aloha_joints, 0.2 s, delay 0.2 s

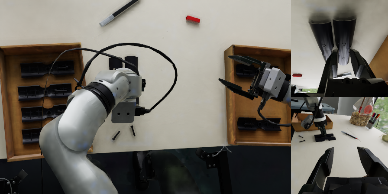R joints -57 -74 80 17 69 -33 43, 319 -125 125, 41 88 -25, 90 -36 23, 50. L joints -93 50 -105 10 28 -30 -42, 309 108 13, 19 0 -98, 0 100 0, 24. Camera 161 223 847, 13 -21 -97, -2 -98 21
[-1.628, 0.866, -1.841, 0.181, 0.480, -0.518, -0.731, 0.30, -0.996, -1.287, 1.401, 0.293, 1.197, -0.581, 0.751, 0.61]

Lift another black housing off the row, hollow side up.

[-1.679, 0.936, -1.826, 0.116, 0.420, -0.551, -0.757, 0.17, -0.996, -1.287, 1.401, 0.293, 1.197, -0.581, 0.751, 0.61]
